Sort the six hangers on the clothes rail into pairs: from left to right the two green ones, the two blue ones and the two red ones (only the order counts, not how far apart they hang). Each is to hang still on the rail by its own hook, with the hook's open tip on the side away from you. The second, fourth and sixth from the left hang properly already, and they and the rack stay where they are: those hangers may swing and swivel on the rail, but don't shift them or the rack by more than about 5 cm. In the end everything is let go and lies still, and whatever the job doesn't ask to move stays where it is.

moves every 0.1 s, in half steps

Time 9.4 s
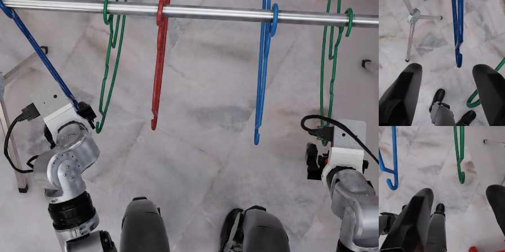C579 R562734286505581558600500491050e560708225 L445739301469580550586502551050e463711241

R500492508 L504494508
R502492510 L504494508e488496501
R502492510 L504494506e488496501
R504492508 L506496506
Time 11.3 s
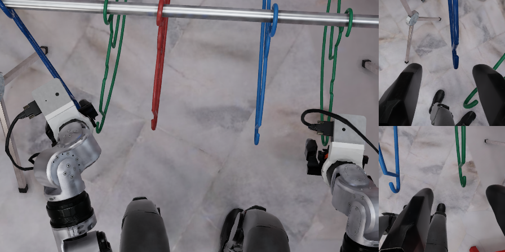C579 R562734287505582558600501491050e561707227 L446739302469580551587502550050e461710241

R502494502 L499514518500494500500
R502494504 L495522524500494502500
R504494504 L493524524500492502500
R504494504 L495518516
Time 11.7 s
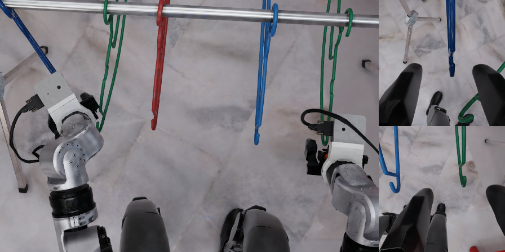C579 R562734287505582558600501491050e561707227 L446742306468580550585501553050e461709243

R504494502 L495518516500494502500
R504494502 L495520520500496502500
R504494502 L491522524502494504500
R504494502 L491524524502494504500
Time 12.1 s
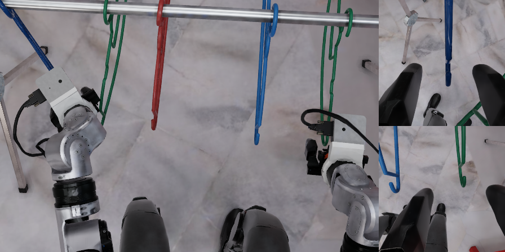C579 R562734287505581558600501491050e561707227 L446745310466580550583501555050e462708246

R502494502 L493518516500494504500
R502496502 L491518514
L487520515
L485524519
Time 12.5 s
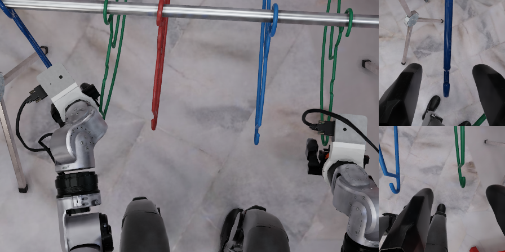C579 R562733287505581558600501490050e561707227 L445749312465580549582502557050e462707248

L485526519
L487522515
L490514508500500502460
L494504504502502502460
